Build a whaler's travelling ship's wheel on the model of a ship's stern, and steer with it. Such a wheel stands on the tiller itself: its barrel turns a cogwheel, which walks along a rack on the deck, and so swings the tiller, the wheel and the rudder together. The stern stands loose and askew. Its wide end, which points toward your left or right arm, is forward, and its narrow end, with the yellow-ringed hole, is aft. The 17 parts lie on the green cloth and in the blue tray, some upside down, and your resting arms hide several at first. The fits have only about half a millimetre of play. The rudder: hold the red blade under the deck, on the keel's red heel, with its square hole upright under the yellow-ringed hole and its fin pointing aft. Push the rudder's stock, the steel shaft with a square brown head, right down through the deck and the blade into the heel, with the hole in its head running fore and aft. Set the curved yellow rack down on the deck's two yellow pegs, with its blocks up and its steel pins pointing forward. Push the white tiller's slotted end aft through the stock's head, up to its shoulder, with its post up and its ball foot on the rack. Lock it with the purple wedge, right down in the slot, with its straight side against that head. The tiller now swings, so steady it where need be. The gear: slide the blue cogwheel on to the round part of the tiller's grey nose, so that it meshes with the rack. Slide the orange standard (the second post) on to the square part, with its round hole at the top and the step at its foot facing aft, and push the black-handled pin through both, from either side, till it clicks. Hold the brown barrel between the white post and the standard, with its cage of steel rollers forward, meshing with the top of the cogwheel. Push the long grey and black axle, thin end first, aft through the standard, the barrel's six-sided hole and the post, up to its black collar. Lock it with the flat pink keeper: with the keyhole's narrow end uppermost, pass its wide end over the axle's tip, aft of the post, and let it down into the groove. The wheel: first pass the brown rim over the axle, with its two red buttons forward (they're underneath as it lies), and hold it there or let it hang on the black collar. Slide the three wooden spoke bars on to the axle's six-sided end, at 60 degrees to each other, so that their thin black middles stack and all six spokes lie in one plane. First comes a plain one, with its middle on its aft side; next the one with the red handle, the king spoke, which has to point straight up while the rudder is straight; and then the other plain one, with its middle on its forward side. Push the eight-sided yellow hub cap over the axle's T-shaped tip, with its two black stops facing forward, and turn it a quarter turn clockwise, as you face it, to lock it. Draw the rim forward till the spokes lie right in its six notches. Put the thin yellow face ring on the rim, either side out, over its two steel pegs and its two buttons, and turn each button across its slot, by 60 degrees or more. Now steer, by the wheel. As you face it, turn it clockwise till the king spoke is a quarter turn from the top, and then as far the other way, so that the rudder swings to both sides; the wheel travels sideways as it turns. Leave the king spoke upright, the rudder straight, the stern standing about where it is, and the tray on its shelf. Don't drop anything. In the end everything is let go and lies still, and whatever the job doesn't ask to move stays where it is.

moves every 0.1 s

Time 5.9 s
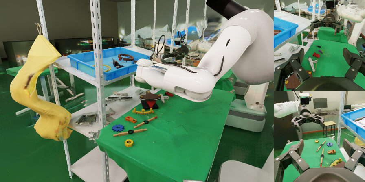C521 R552543520436513425425506565096e664533574 L546546499536510593593491465095e550539376

R501504505498502496500 L489497499497498501500
R502508509496504492500 L479495499494496501500
R502511512495505490500 L468492498493494502500
R502511512495505490500 L465492497491493503500
R502509511496504492500 L469493497492493503500e491475493
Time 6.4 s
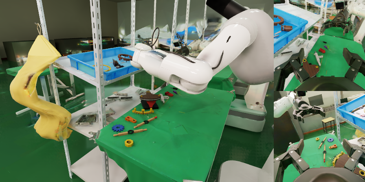C521 R552547524433517428431522569096e667531575 L533543499528521594596490474095e546532375

R503510511496504491500 L470492497493493503500e492475493
R503511513494505490500 L467493496491492502500
R503512515494506490500 L464490496491492504500
R503513515494506489500e510488503 L464491496492491504500
R503513515494506488500e509487503 L464491496491491503500
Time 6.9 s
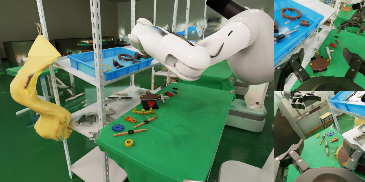C521 R554553530430522432443541572096e671527575 L517539497513536592599491490095e541521374

R502510515495506490500 L467492496492492503500
R502510515495506490500 L467490497492491504500
R503513515494507489500 L466492497491490503500
R503512514495506490500 L470491498493492504500
R504513514494507489500 L471492498492492504500e492477508
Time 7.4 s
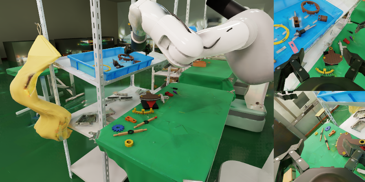C521 R555559538428529437461558572096e674523576 L500535495496549587600495507095e536511378

R504515518493508487500 L467492496491490503500e491472510
R503511512495505491500 L478492498495494503500
R503511513495506491500 L485495499496496502500
R505515516493508487500 L484497498495495501500
R506518520492510485500 L488496500497496502500
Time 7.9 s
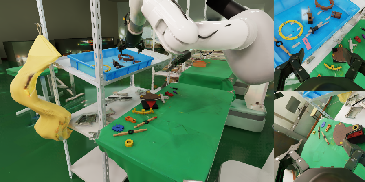C521 R557566545427537443484573566096e676520577 L489532494485557581598500518095e533503382

R505518521492510486500 L496499500e502492497
R506518521492510486500 Le503493495
R506518521492510486500
R506518521493511486500
R507518520493511486500
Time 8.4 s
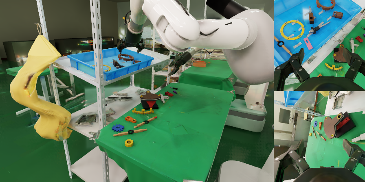C521 R561575555427547450516583554096e677516577 L489531494484557581598501519095e534501381

R507518519493511486500
R507518519492511486500
R507518520492511487500
R507518519493511487500 Le503494496
R507519517493512487500 Le503493495
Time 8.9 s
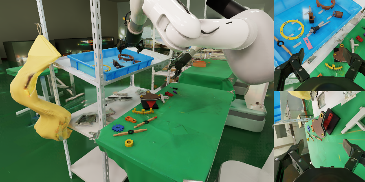C521 R564584564431557457547582534096e676514578 L489532494484557580598501519095e534500381

R507518517493512487500
R508518518493512487500
R507517518493512488500
R507518516492512488500
R507518516492513488500
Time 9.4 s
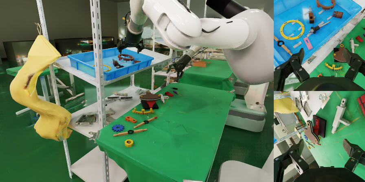C521 R569594573436567463569571508096e673513579 L489532494484557580598501519095e534499380

R507518515493513488500
R508518516494512488500
R507518516494513488500
R507518515493513488500
R507517515494513488500
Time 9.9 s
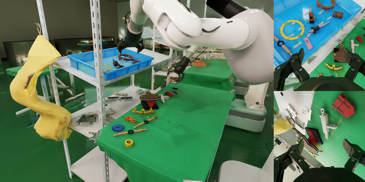C521 R573603581443576469582554481096e668513580 L489532494484557580598501519095e534499380

R507517514494513488500 Le502495497
R507517513494513488500 Le502495497
R507517513494514488500
R507516512494514488500
R507516512495514488500
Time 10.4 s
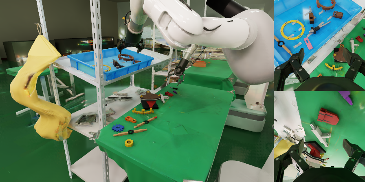C521 R577612588453584473583531454096e660514582 L489531494484557581598501519095e535498379

R506515510495514488500
R505514509495513489500
R503509505497507494500
R502508504498507494500
R503509505497510492500
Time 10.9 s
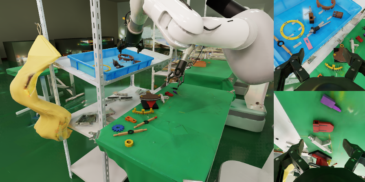C521 R579617591461589475575515436096e653514582 L489532494484557580598501519095e535498379

R501506503498507495500
R499505500499503498500
R499507500
R499509499500501498500
R499508499e495497500
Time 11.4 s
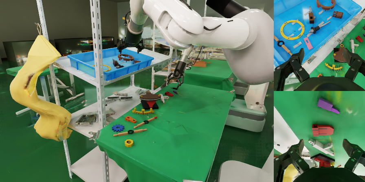C521 R579621591464590476572510432096e649514582 L489532494484557580598501519095e535498379

R498507498e495497500
R496504499
R497502500
Le502496498
Le502496498
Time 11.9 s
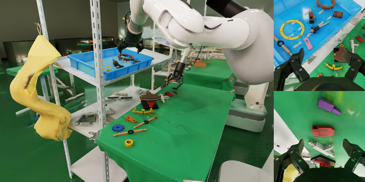C521 R578622592464590476572511432096e648514582 L489532494484557580598501519095e535497379

hold
hold
hold
hold
hold
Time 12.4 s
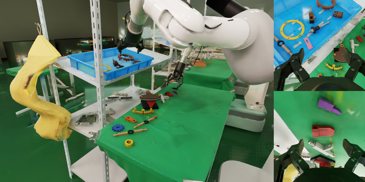C521 R578622591464590476572511432096e648514582 L489532494484557580598501519095e535497379

hold
R499498497501496502460 L496503509501500500460
R497495495503491504460 L492507518501499501460
R496493496503490505465 L488513526501498501466
R495493498503490505485 L487514530502498502485
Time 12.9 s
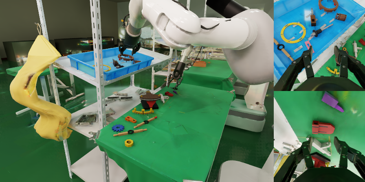C521 R577621589463589474580517442055e650514582 L485534502481555581598502521054e533499382

R497495498503493504495 L489512524502499501495
R496494497503492504500 L490512525502499501500
R496493497504490505500 L486513529502498502500
R495492496504490506500 L488515530501498502500
R495492496504490506500 L488514530502498502500
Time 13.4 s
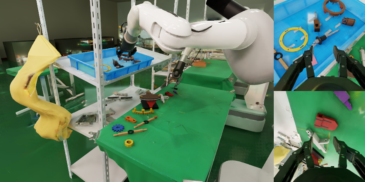C521 R575618587460587473587527458053e652514582 L478540515477551583597504525052e530503389

R496493497504489506500 L487514532503498502500
R495492496504489506500 L488515531502498502500
R496493495503490505500 L488514530502498502500
R496492495504489506500 L487514531503498502500
R495492495504490506500 L488515530503497502500
